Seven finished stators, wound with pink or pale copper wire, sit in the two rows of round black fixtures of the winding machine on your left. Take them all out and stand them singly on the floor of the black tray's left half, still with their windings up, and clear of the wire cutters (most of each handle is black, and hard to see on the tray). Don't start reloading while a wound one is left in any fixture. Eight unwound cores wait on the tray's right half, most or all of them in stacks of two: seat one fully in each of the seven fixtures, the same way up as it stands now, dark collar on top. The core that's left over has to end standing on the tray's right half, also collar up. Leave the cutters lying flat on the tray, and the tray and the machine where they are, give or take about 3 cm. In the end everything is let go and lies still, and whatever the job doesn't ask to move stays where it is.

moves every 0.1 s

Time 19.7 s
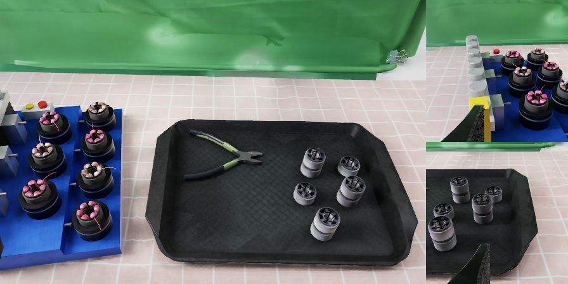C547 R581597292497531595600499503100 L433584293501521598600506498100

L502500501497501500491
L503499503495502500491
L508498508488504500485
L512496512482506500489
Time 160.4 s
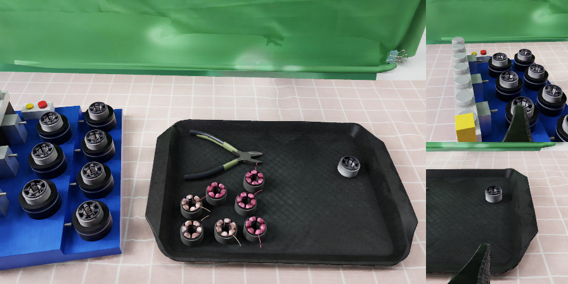C547 R581597292497531595600499503100 L435579295507526596600503492049

hold
hold
hold
hold
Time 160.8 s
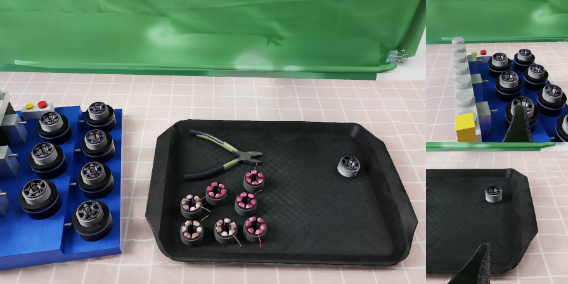C547 R581597292497531595600499503100 L435579295507526596600503492049

hold
hold
hold
hold
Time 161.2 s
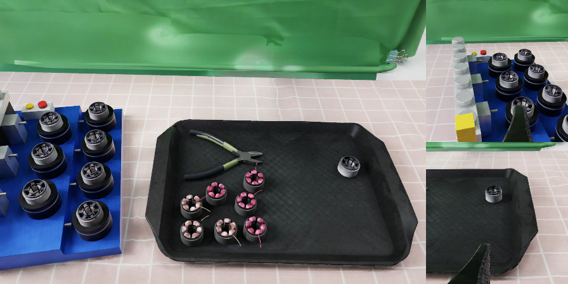C547 R581597292497531595600499503100 L435579295507526596600503492049

done
